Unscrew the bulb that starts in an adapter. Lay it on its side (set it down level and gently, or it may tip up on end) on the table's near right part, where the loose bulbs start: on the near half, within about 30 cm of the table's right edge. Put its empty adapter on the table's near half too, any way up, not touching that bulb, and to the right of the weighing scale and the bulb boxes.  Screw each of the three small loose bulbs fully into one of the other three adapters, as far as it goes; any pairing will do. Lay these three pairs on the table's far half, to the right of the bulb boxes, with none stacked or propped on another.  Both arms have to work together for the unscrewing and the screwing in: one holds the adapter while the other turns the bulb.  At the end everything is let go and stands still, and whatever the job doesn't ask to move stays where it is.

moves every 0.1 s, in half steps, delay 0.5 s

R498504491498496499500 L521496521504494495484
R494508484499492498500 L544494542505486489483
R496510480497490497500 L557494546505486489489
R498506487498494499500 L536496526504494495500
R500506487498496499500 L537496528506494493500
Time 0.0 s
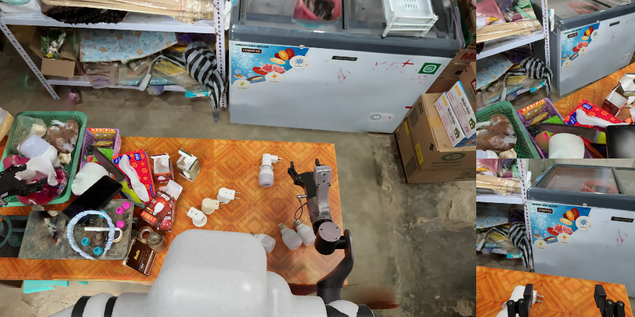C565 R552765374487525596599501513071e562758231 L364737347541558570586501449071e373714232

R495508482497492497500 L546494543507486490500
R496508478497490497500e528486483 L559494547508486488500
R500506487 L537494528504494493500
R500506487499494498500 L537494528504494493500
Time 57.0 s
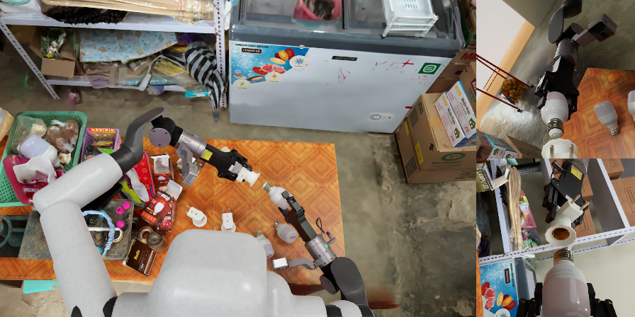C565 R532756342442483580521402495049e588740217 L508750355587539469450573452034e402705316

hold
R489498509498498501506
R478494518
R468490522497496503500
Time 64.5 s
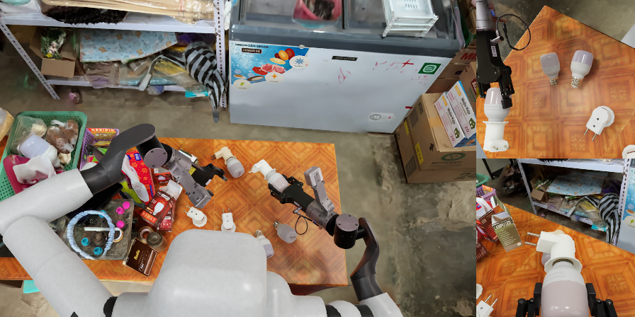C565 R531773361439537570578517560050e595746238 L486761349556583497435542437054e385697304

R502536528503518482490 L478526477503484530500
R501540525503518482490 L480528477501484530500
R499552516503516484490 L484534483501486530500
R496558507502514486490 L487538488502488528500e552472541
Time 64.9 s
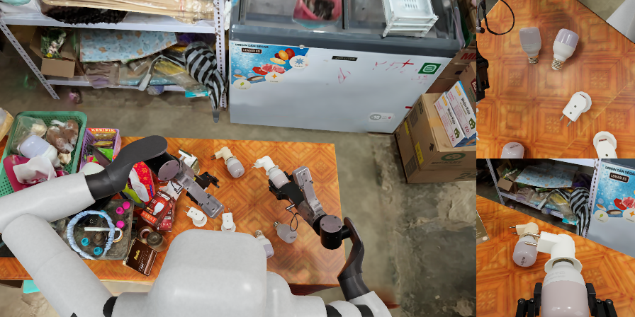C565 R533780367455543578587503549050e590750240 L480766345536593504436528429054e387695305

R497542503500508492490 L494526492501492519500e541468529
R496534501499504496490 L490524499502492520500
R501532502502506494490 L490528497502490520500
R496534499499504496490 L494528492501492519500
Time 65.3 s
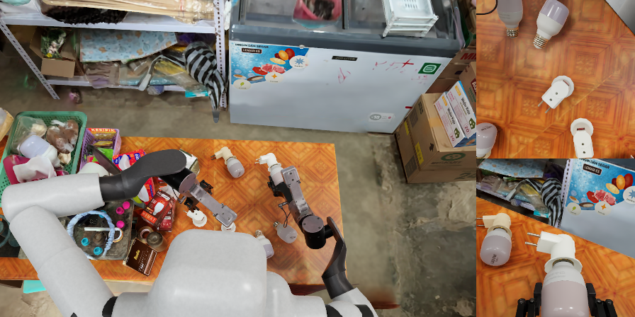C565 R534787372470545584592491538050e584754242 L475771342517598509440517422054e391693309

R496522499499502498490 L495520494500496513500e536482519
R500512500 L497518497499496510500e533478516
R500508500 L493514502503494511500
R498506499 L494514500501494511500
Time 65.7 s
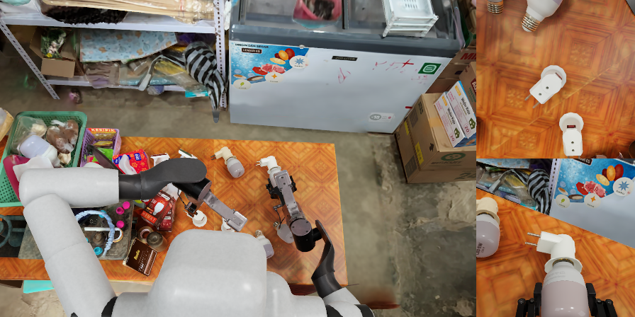C565 R534797373480546587594483530050e579757243 L473777340498599512446509417054e400688316

R498506499 L494514498500496508500
R498506499 L496514499502496509500e528486511
R500506500 L497514497502496509500e532484512
R500504500 L496510501502496509500
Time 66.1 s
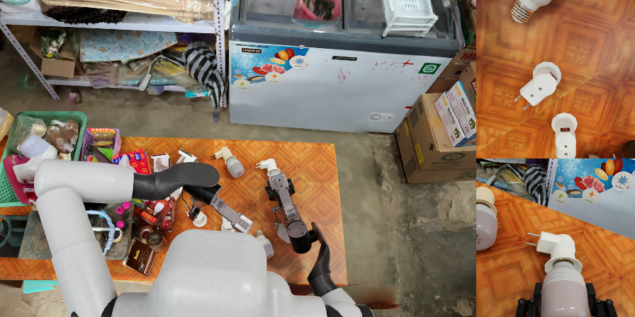C565 R534801373482547587594482529050e577757243 L472782339488599511449504414054e408686320

L496508501500498506500
L496504499
hold
hold
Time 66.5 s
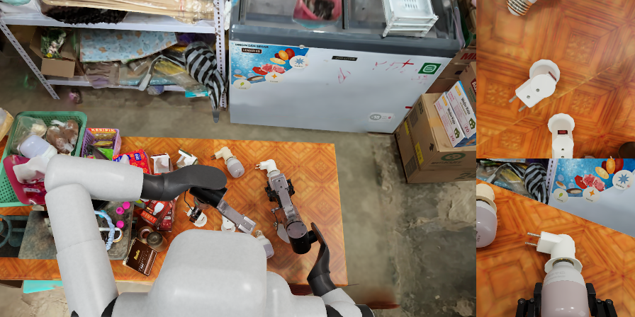C565 R534803373482547587594482529050e577757243 L471784339482598511452501412054e412686322

hold
R498502499501500498517
R498502499501500498517
R500500500500500500512
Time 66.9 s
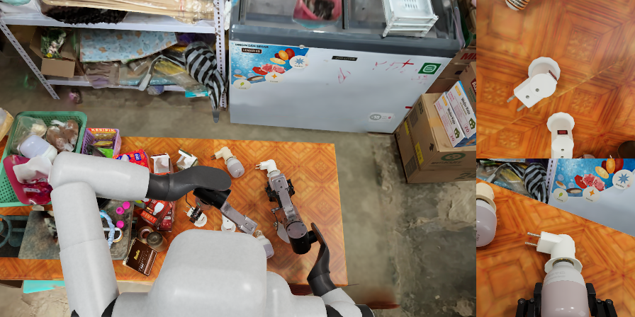C565 R534803373482547587594482529050e577757244 L471785339479597512453500412054e415685323

hold
hold
hold
hold
hold
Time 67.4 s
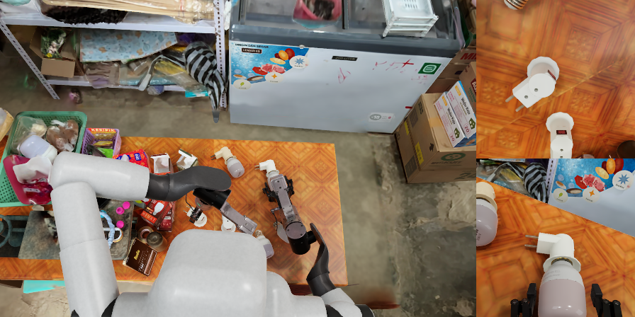C565 R534803373483547587594481529064e577757243 L471785339479597511453500412054e415685323

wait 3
R502464488
R504428478
R507424462499498502500
R510438453498494501500
R515464438491490502500
R519482430489486501500
R517494443490488499500
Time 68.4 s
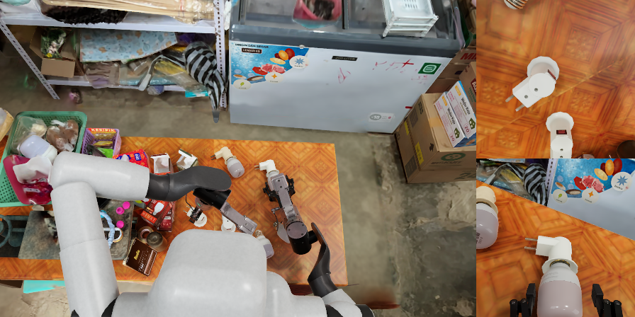C565 R534798372483547587594481529065e578757242 L471785339479597511453500412054e415685323

R517496443490488499500
R516494432489486503500
R516496440489488501500
R518502441490488499500
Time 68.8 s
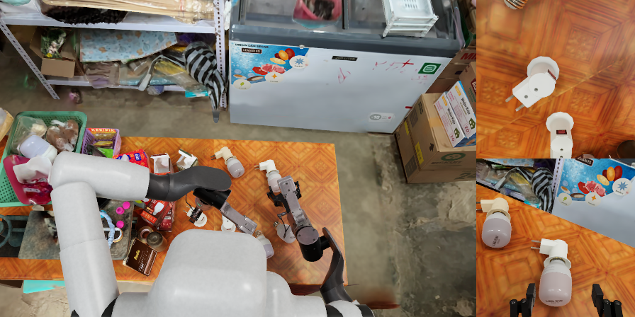C565 R536787362477549584592484535065e585751234 L471785339479597511453500412054e415685323

R518506432489486501500
R518508439489488501500
R518512439487488500500
R517512438489486501500
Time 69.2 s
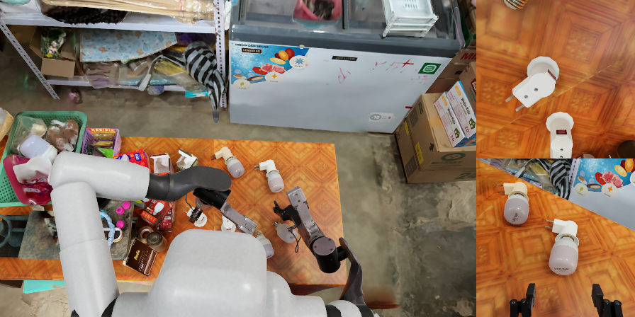C565 R540785350469555578589488544065e594742226 L471785339479597511453500412054e415685323

R517514443489488501500
R511512464492494500500
R509508471494494498500
R505504468496494501500
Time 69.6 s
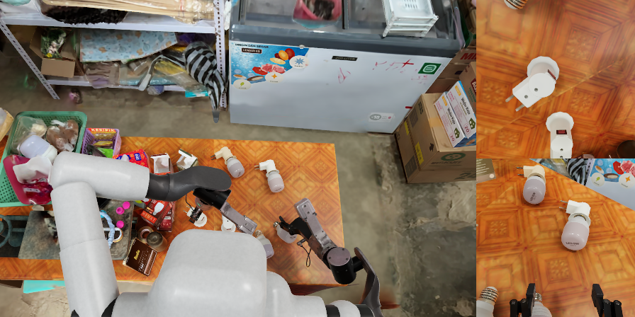C565 R543785338461559570584492553065e600731220 L471785339479597511453500412054e415685323

R507506469496494501500
R506508475496496501500
R506506479496496501500
R506506481
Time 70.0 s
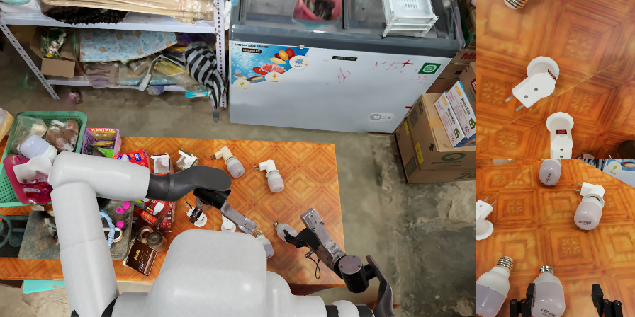C565 R546787330456563565581496559065e603723216 L471785339479597511453500412054e415685323

R507508483496498499500
R506508481496496499500
R505506483496496501500
R506506487
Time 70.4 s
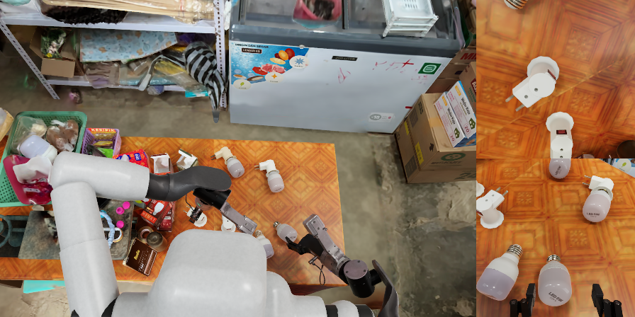C565 R546787324453564561578497562065e604719213 L471785339479597511453500412054e415685323

R504504495
R501504496
R501504496
R501504496
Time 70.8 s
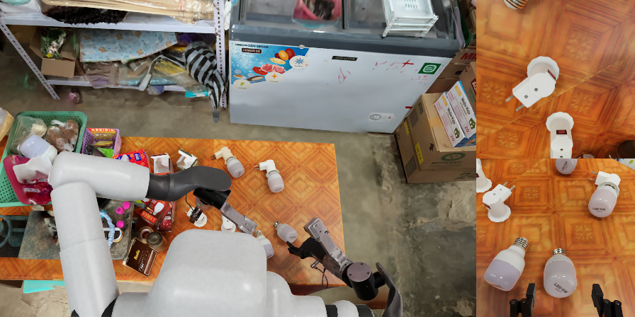C565 R547787321451565559576499565065e604716212 L471785339479597511453500412054e415685323

R501504496
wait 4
R490524514 L494526500
R480544525 L489548501500504500500
R479542529 L487554494
R482532526 L489542497
R485526521 L490534497498502499500
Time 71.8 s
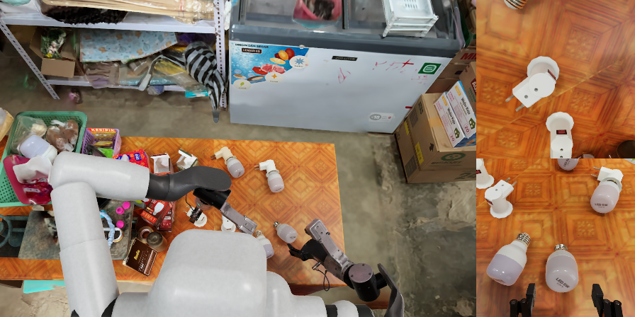C565 R548788320451565557576500565065e604716212 L471785339479597511453500412054e415685323

R488520517 L492528498
R492516514 L494522498
R497508511 L496514499
R497506510 L498512501
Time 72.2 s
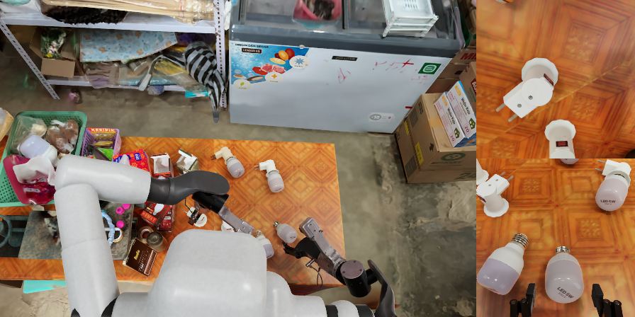C565 R544796323451566557576501565065e605722217 L469793339479597512451500413054e415690323

R497508510 L498512501
R495508509 L498512499
R495508509 L498512499
R497508510 L498514499
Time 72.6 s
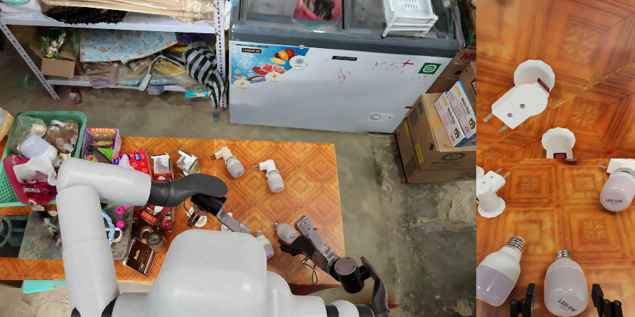C565 R542800326450566557576501565065e604726220 L468798339479597512450500413054e415693323

R497508510 L500514500e508500502
R498504508 L501508498e508496502
R499500504
hold
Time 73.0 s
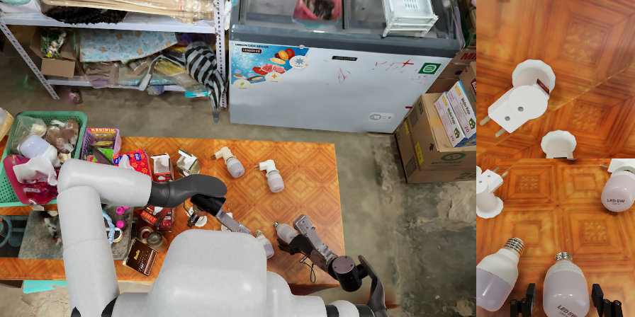C565 R541802327450566557576501565065e603728222 L468800339479597512450500413054e415694323

hold
hold
R501498502501502498460 L500502500500500500460
R501498502501500498460 L500502500500500500460
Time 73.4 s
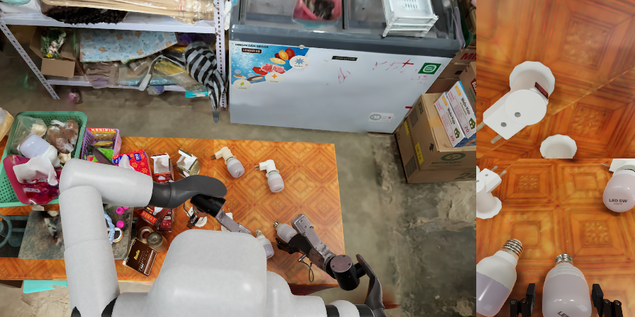C565 R540804328450565557576501565065e603730222 L467802339479597512450500413054e416694323

R498498501500500500460 L500500500500500500460
R499500502500500500460 L500500500500500500468
R500500500500500500460 L500500500500500500468
R500500500500500500460 L500500500500500500468
hold
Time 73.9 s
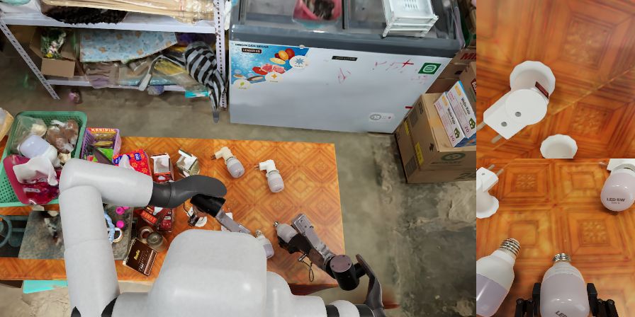C565 R541804328451566557576500565051e603730222 L467802339479597512450500413038e416694323

hold
hold
hold
R496476505504498501490 L510458503500504492490
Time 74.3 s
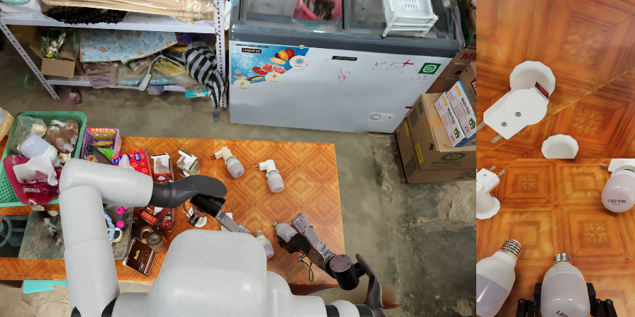C565 R541803328451566557576500565050e603730222 L467802339479597512450500413034e415693323

R491450510505498504490 L519418508498510485490
R488438511507496504490 L522404517500510479490
R489440509507496504490 L522410517501510477490
R491446510509496505490 L526434516499512475490
R491452510510494507490 L532454520499514470490
R491460510512494508490 L530466517497516470490e448512472
R493466510516494509490 L530468517499514470490
R493470508515492511490 L528470517497512468490
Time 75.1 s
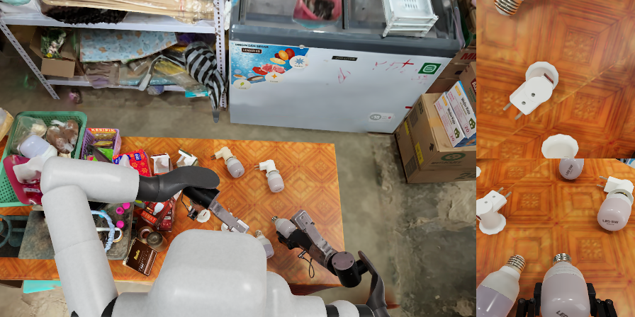C565 R539795330449563559575499566050e604728222 L470790340489599511445503416034e410686321

R500476508514492508490 L528470517497514468490
R499474510516494509490 L527470521497514470490
R497474511516494509490 L530470519497514470490
R497474510514492508490 L529470521499514470490
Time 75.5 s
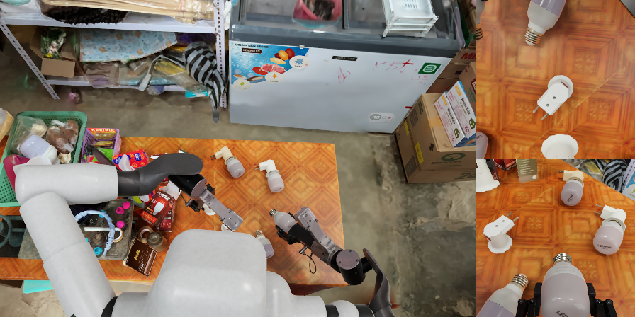C565 R537784333443554562572497569050e605726221 L478779343513599509437515424034e399684315

R497472511516492509490 L528472519497514470490
R498470514515494511490 L528472519497512470490e490530493
R496470513515494511490 L527472521497512470490e495532496
R494470513516492509490 L530472519497514470490
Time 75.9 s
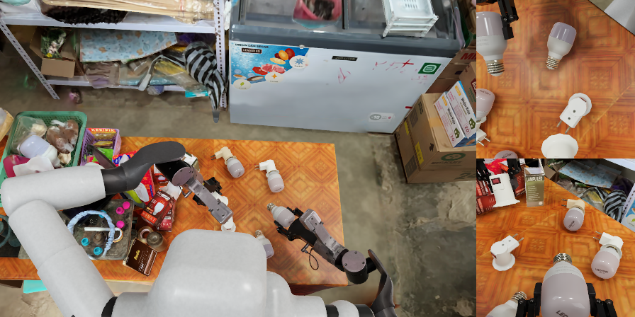C565 R535778334435541564568494573050e604726221 L485773346536593503433528431034e393687311

R494472513515492511490 L529472521499514470490
R494470513515494511490 L530472517497514470490
R496472513516494509490 L530472517497514470490
R494470513515492511490 L532472520497516470490
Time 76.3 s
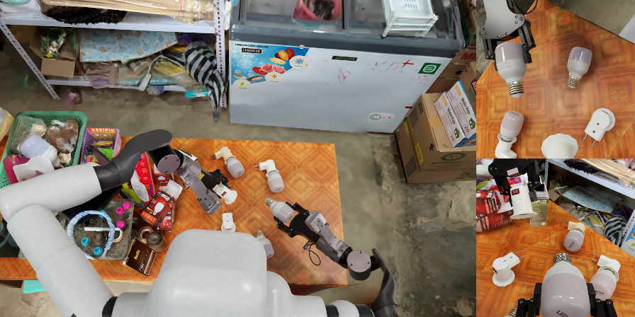C565 R534773336430531564565491575050e604728222 L491767348554584497433540438034e390691309

R494470513515492511490 L532472518497516470490
R494470513518494510490 L530474517496514472490e533540516
R496470513515494511490 L530472517497514470490e538542518
R496470513515492511490 L532472518497514470490
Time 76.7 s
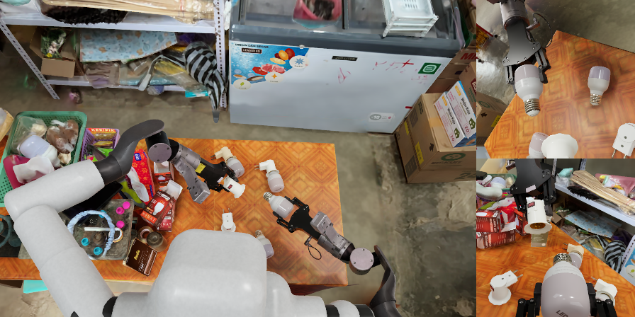C565 R532765339424516563561485578050e603731224 L498760352572568486437555445033e392696310

R494468513518492510490 L532474518497516470490
R497482510508496507490 L519486512499508483490
R500494506 L507500506
hold
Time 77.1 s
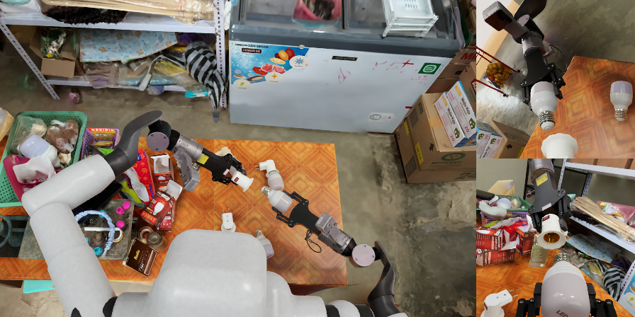C565 R531759341420503559558480579050e602735227 L504754355583550475445567451033e398702314

hold
hold
hold
hold
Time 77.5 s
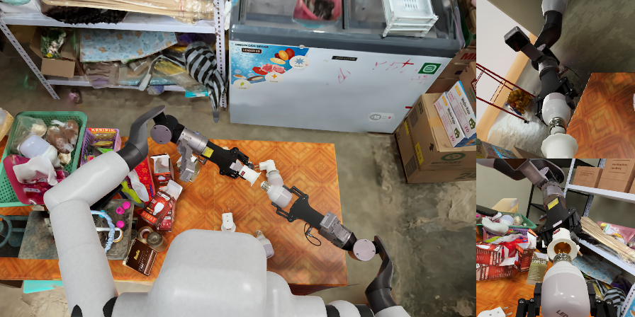C565 R530754342417494556556477580050e601738231 L509750357587535467452575454033e406707318

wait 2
R489500509500500500506
R478500516
R473494521
R473492521
R479492513499500502500
R483490509
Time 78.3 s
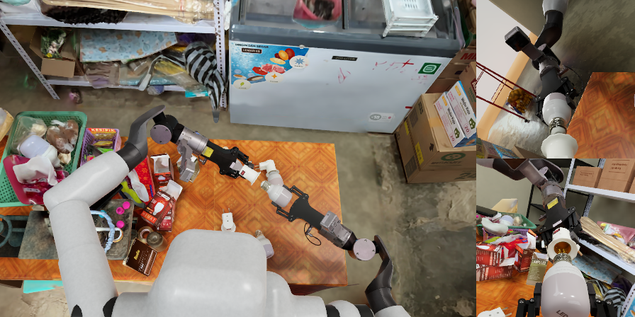C565 R530754343417494556556477580050e601738231 L509750357588535467452575454033e406707317

R483492509
R483492509
R488496507
R490496505494500505500
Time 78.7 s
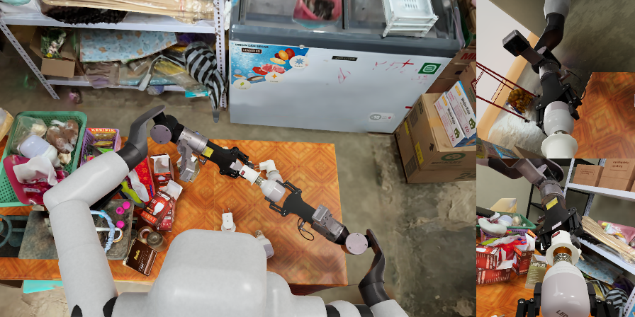C565 R525754347417494556556478580050e599741235 L509750357588535467452575454033e406707317

R490496505489498507500
R493496504479494513500
R494496500471492519500
R496498499471492520500 L503498497
